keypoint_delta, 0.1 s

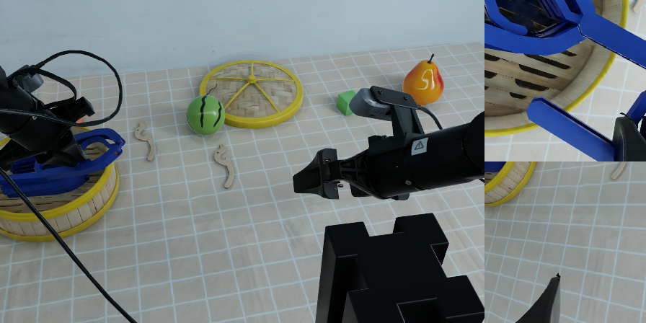R 112 458 418, -59 70 40, 80 46 38, 95. L -244 505 515, 30 90 32, 84 -40 36, 8. Camera 647, 0 71 71, 100 0 0

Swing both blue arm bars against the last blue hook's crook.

R518512497528552480528475542 L474505537413525485428507482
